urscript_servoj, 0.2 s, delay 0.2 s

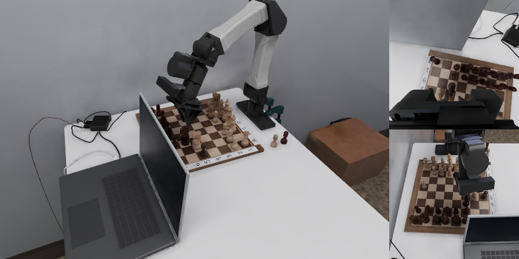R joints 9 87 63 -40 0 -1, 321 51 103, 45 7 -89, 18 -98 2, 26. Camera 584 732 644, -31 -72 -62, -92 39 0
servoj([0.1618, 1.5160, 1.1082, -0.6922, 0.0034, -0.0184])
rq_move(166)

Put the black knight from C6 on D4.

servoj([0.1455, 1.5828, 1.0180, -0.5223, -0.1107, -0.2047])
rq_move(169)
